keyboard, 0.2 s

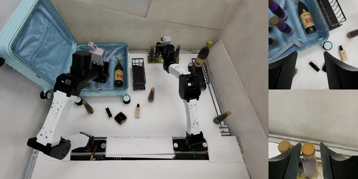R 179 796 843, -22 4 97, 97 0 22, 39. L -166 606 448, 30 57 77, 93 0 -36, 55. Camera 953, -1 87 50, 100 1 0

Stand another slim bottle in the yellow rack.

R> d1 r2 s1
